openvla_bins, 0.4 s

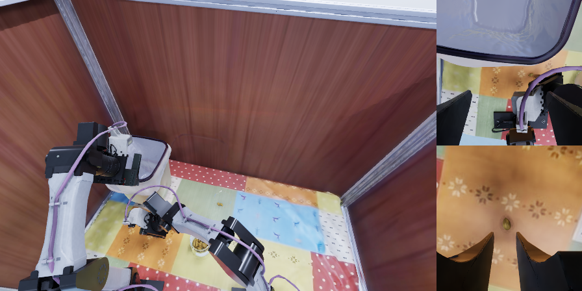R -257 355 761, -65 54 53, -4 -73 69, 25. L -319 119 635, 2 23 97, 100 8 -4, 87. Camera 871, 3 -67 -74

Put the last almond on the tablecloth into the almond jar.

125 132 132 128 128 128 76 128 128 128 128 128 128 255
